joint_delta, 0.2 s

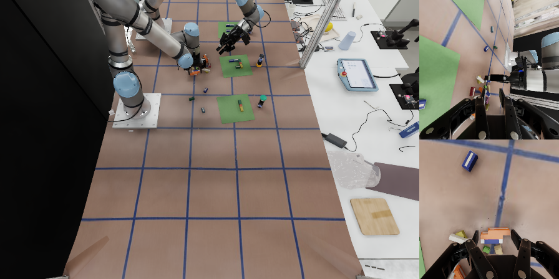R joints 115 -79 134 -145 -90 106, 317 -76 13, 1 0 -100, -99 -16 -1, 75. L joints -100 -131 -73 -117 55 72, 471 -5 124, -72 -47 -51, -50 -16 85, 35. Camera 416 -1107 1033, 0 47 -88, 100 1 0

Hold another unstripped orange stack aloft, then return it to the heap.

R497497499507503497486 L491482514477480544499
